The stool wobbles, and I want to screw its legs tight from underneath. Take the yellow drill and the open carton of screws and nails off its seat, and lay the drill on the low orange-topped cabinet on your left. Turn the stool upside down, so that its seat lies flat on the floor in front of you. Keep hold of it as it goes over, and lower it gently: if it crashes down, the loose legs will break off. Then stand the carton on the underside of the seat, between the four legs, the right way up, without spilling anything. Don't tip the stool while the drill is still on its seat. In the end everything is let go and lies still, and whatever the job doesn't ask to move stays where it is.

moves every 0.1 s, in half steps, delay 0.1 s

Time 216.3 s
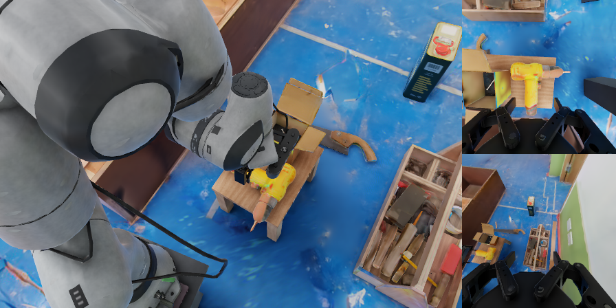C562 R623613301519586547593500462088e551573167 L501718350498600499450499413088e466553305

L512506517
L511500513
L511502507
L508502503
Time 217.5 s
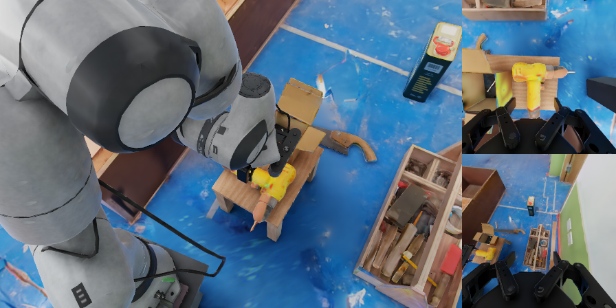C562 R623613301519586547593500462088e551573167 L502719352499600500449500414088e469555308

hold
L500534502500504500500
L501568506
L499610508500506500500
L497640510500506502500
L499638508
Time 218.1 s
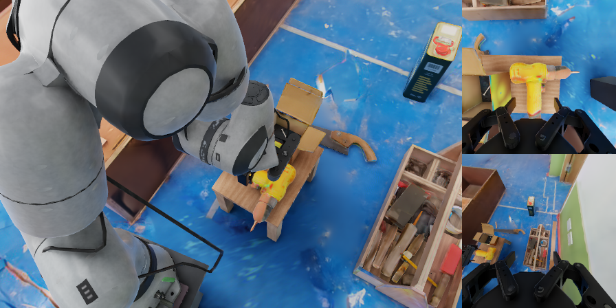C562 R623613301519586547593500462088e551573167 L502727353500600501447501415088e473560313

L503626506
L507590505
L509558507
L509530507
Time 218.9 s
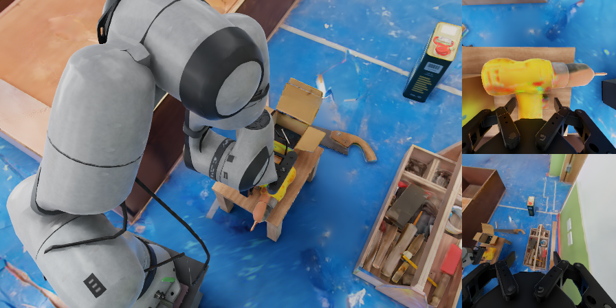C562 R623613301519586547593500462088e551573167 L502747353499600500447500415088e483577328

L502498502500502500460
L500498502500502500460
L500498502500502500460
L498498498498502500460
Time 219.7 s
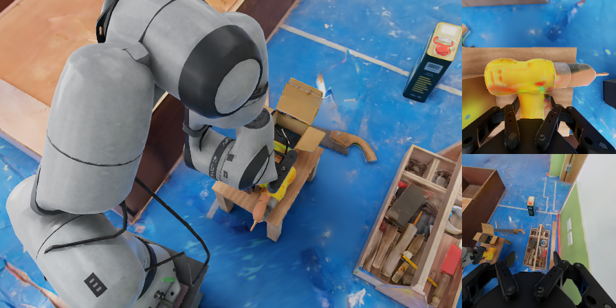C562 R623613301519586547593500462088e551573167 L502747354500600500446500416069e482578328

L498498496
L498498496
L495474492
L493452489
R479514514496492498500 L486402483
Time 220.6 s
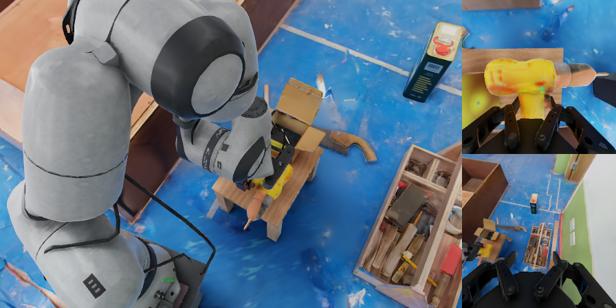C562 R615619305516588544596496472082e556570168 L497732353497600498444497417069e473564318

R369594601481446494500 L438276522505494493490
R369596603480446496491 L425296531503494494490
R369598605480446496495 L415314540503492492490
R369598605478446496492 L401354560503492490490
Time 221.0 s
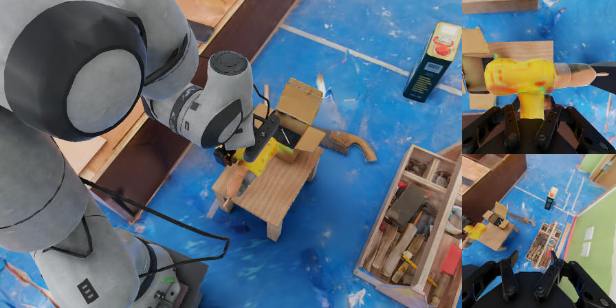C562 R595633318509592538600491499073e566560177 L484706360495600499444496417069e453549303

R370596609478446496500 L391386579503492490490
R368594611478446496492 L384424595503496492490
R368594615478446496495 L380452608503498494490
R366596617478446498492 L383466622504498496490
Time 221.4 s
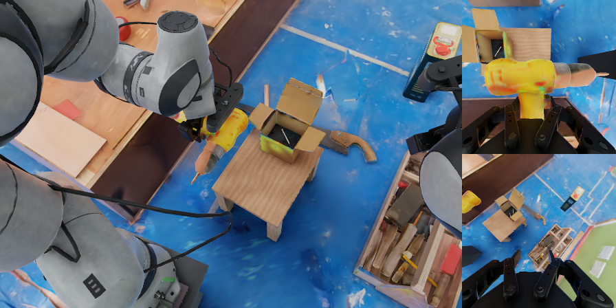C562 R578645328504595531597488523066e573550194 L467695370497600499447498415069e439545296

R364598617476448498500 L384474632
R363600619476448498493 L387478639
R363600619478448498500 L385482645
R363602621478446496491 L384484650
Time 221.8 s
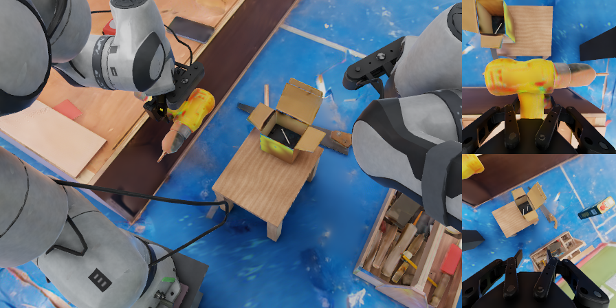C562 R559659340500598519587490548058e574544222 L446694384498600499447498415069e438546301

R365602621480446496495 L382484652502498498490
R369604619479446494492 L380484654
R370604615477446494500 L378484656
R379610606479452494494 L378484658
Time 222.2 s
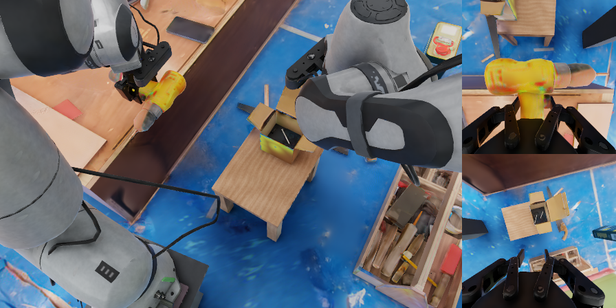C562 R539673354498600510571494570049e571549250 L425694401498600498448498415069e441551314

R387618601481460494500 L381484660504498498490
R406630587487472495500 L390504655
R421640576491482495500 L398524648504500496490
R441624560494490497500 L424536628506500495490
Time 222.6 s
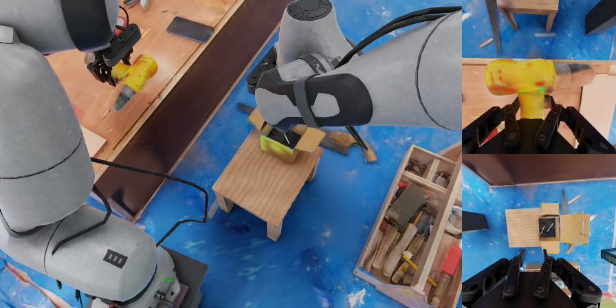C562 R521693366499600501556500583045e566563275 L401696419497600498449497414069e440561330

R457604552498494496500 L444538610506500495490
R476560544 L478518584506500495490
R487526537 L502496568505500493490
R495504531506502497500 L517474557507500493490
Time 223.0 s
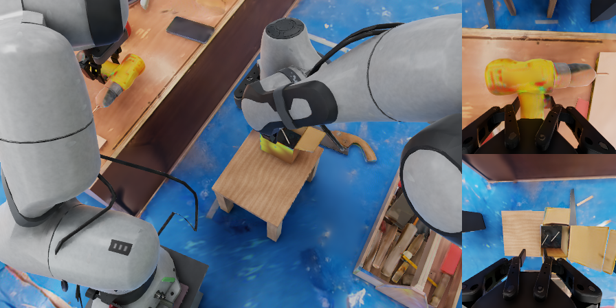C562 R516707370499600497553503585045e562573285 L391705426496600496449495414069e438570341

R500494524506502497500 L523462550509500493490
R502492518506502495500 L522458544509500493490
R501496512 L520460538509500493490
R500500504 L515464531507500493490
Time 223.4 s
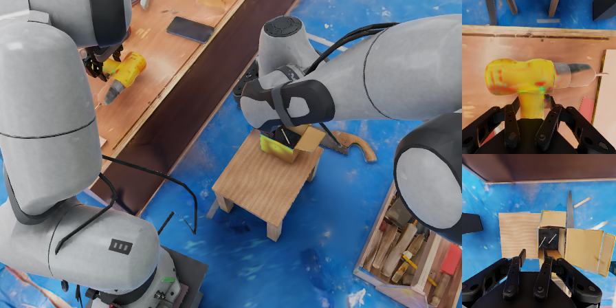C562 R516706372500600499554501584045e562574286 L393705430497600497449496414069e438572342

L512474519
L507484505
L504492498
L501500494
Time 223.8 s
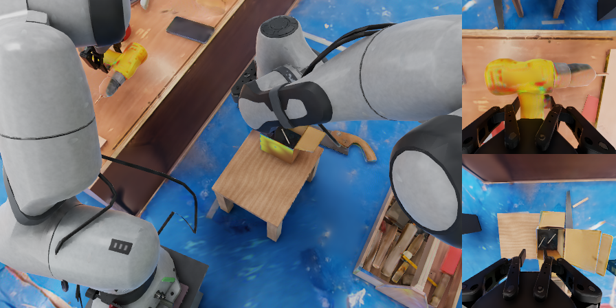C562 R515706373501600500554500584045e561574286 L394701434500600500449500414069e438571342

L499502492
L499504492
L499504494
L499502494
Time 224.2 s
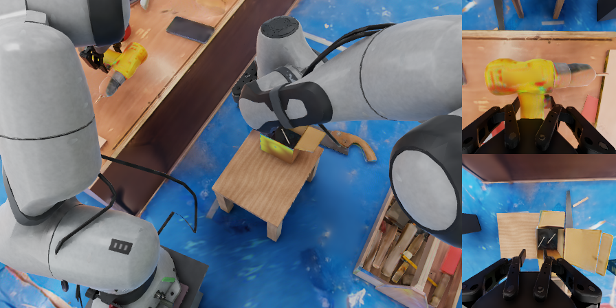C562 R516706373501600500554500584045e561574286 L394701433500600500449500414069e438571342

hold
hold
hold
hold
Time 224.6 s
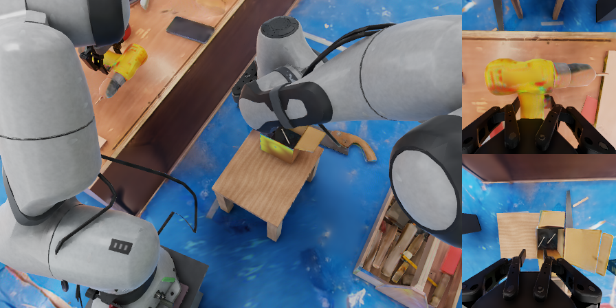C562 R516706373501600500554500584045e561574286 L394701432500600499449500414069e438571342

hold
hold
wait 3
R500532500 L498524504
R502564500 L498548504
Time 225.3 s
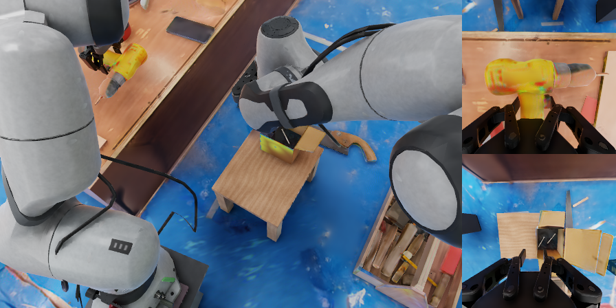C562 R516706373501600500554500584045e561575286 L394701432500600500449500414069e437571342

R502604500 L498562504
R504630500 L496570504
R504624504 L493562507
R501606510 L493550509e480528522
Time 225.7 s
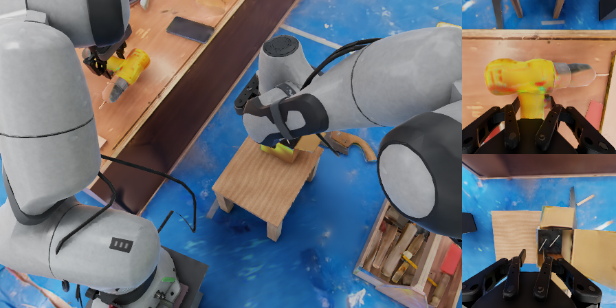C562 R516720371500600499553501584045e560581290 L395707432501600500449500414069e437572343

R497570514 L493536511e477520516
R496540518 L491526511
R496518518 L487518509
R498506516 L487514507497500506490
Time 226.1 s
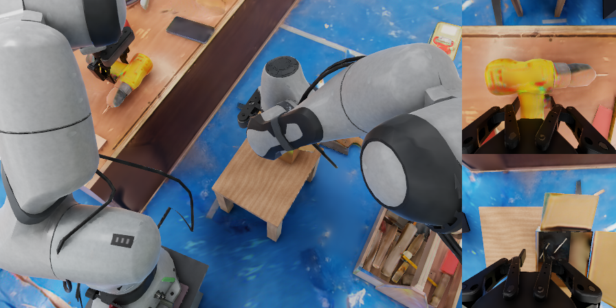C562 R516732371500600498554501584045e559588294 L396711432502600501449502414069e435574344

R499502514502502498460 L489512507497500506520
R501502512502502498460 L491512509497500506520e491512509
R501502510502502498460 L491512509498498504520
R501502508502502498468 L492518503496498504512
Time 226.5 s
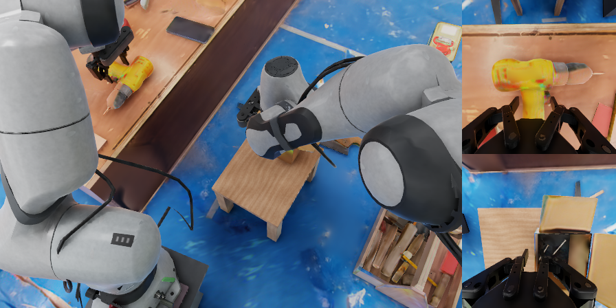C562 R516732371500600499554501584028e559589295 L395710433501600502448502415081e434574344

R501502508502502498477 L493528495494498503500
R501502508502500498486 L497530490494498503500
R498504504500500500495 L499528494
R498502502 L500522498
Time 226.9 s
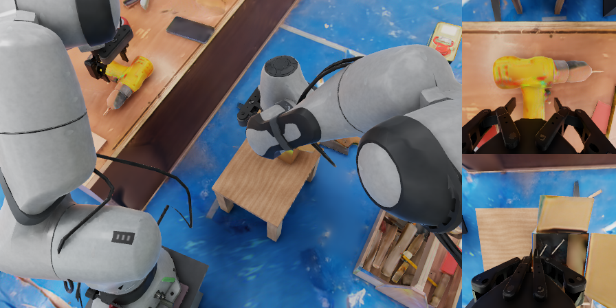C562 R516732372500600500554500584003e559589295 L394710433500600501449501414088e433574344

R498502502 L498512502
R498502502 L496504504
R498502502 L496498504
R498502502 L498496504
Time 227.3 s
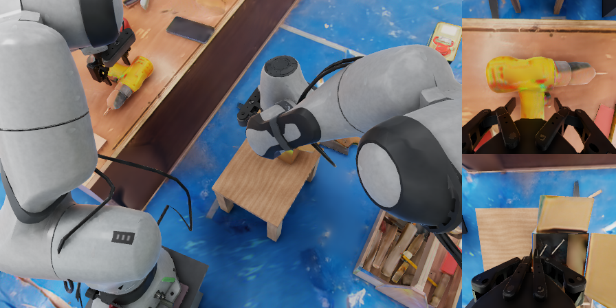C562 R516732372500600500554500584003e559589295 L395713432500600499449499414088e433576346

R498502502 L498496500
R498502502
R498480502 L498470498
R498458502 L500442498
R500414502 L511392489
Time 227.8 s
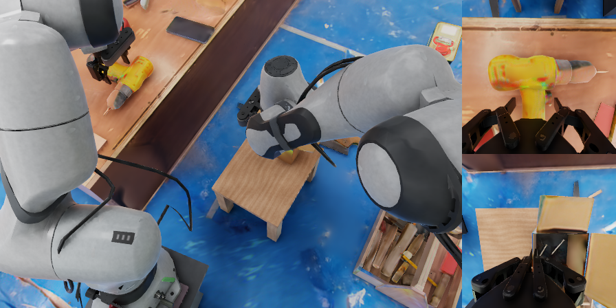C562 R516732372500600500554500584003e559589295 L394712434499600500449500414088e433575345

R504370498 L524348474500502500500
R531342483 L570364433498504500500
R559326468 L614396393500506500500
R602346448 L649448357498508500500e532392366
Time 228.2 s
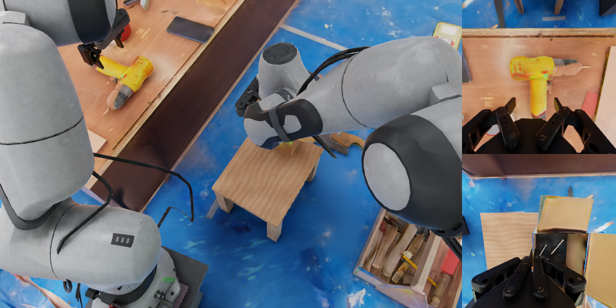C562 R516722376501600502555498584003e560584292 L396695435496600503448500415088e435567338

R634374431494498501497 L664482342500510502500
R651400419494498501497 L664498340502510502500
R654416411494496501497 L662502340504510502500
R648420412494496503497 L658498342506510501500
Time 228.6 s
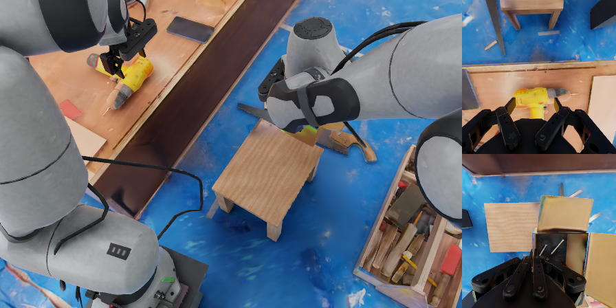C562 R537707373502600501556498583003e569571284 L421693416492600503443498418088e440555321

R641418414496496502497 L654496347506510501500
R635416419 L652496347506510501500
R633416421 L650496349506510499500
R633416421 L651498351506512501500
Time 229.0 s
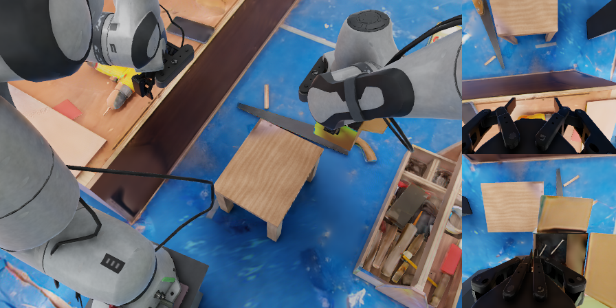C562 R556701367502600499556500583003e576563277 L440693400489599506439498421088e442549310

R633418421 L649500353506516501500
R635420423 L647504357507522505500
R635420423 L646508362509530509500
R635422423 L642514366509540513500
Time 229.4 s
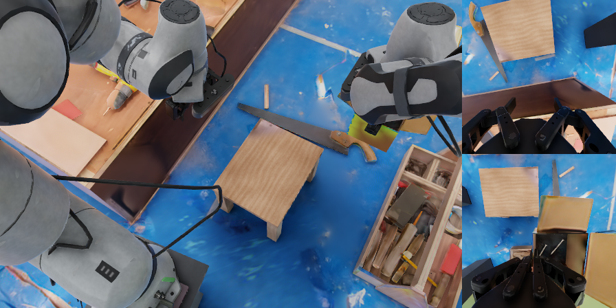C562 R580693361501600500556500583003e582556268 L467694380485598512430498429088e442546299

R633422421 L643520372512548517500
R610430427 L639526378512558521500
R586436434 L634530387513564527500
R545450446 L623536398513568531500
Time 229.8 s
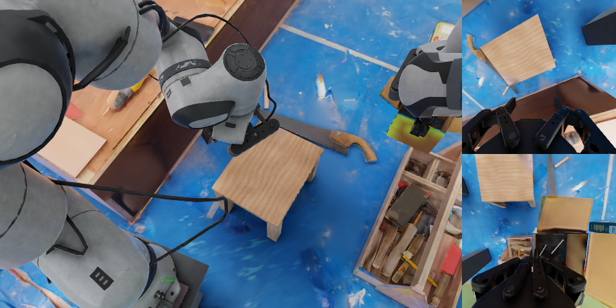C562 R598687356502600500556499583003e586553262 L488696365483596523414497448088e446545296

R514460454 L612540411513570535500
R494468462500496504497 L608542428514570537500
R489470465 L605544438516570537500
R489470467 L605544442516572539500
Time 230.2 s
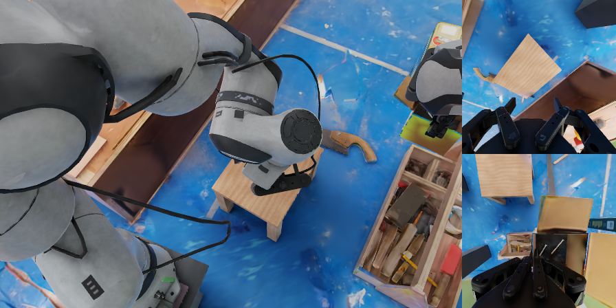C562 R603685354502600500556499583003e586552259 L509701349482590539402485488088e457548296

R491470469 L607546442518572539500
R493470473 L609548441518572539500
R496470482 L609548441520574540500
R501476492 L601568446521570548500
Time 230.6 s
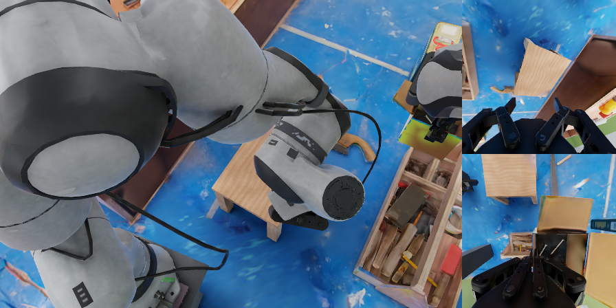C562 R601684350500600499554501584003e585550256 L526707339486583554407470522088e471554298

R504484500 L596586451523566554500
R504494504 L573618467526550560500
R503502506 L554642479530536563500
R501506506 L532660495532520565500
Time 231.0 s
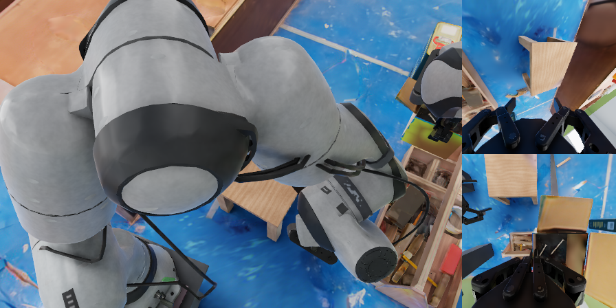C562 R602681349501600500554500584003e585549253 L538716332487574566423450541088e487565298

R499508506 L518668504532510565500e657718487
R499508506 L497654528534504565500e631720480
R499508506 L480636548534500565500
R501506506 L462602568534496563500
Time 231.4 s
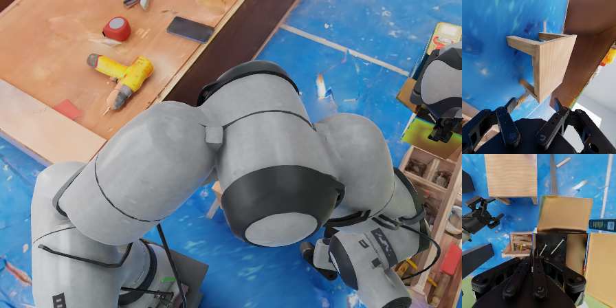C562 R601681349500600500554500584003e585549253 L542737332475557578443426536088e507590297

R501506508 L453572577532494559500
R501502508 L456542566527494550500
R501500510 L463522554522496542500
R501498510 L475502531515496531500
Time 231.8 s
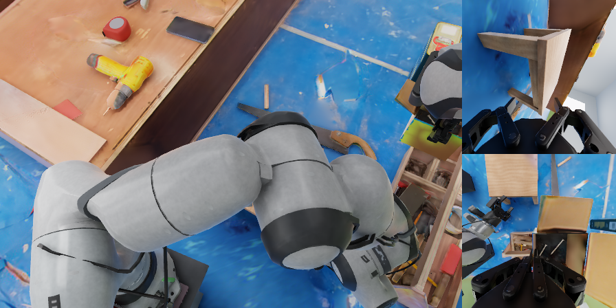C562 R601682349500600499554500584003e585549254 L535751344463537585463410523088e515613296

R501498506 L485490511510496523500
L490482501506496518500
L492478497503498516500
L490478497503498516500
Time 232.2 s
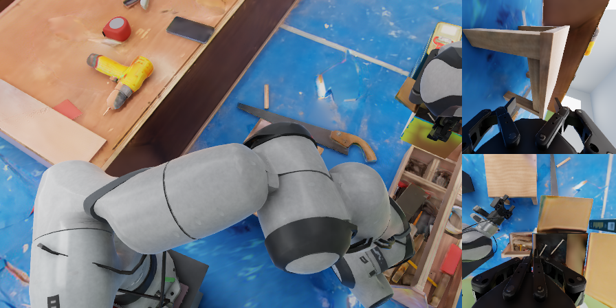C562 R601681350500600500554500584003e585549254 L535753346461534586466408521088e516619296

L486478497503496516500
L488482497503498512500
L492488499503498508500
L496494498
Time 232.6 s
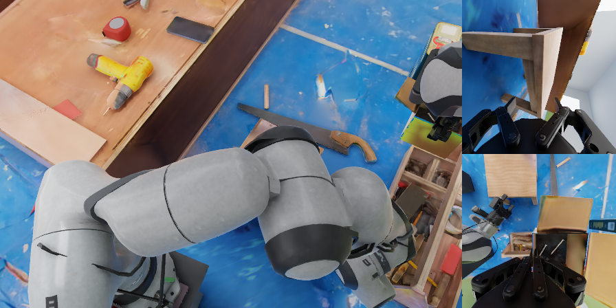C562 R601681350500600500554500584003e585549254 L534751345459530586471406519088e516619294

hold
hold
L498502502
hold
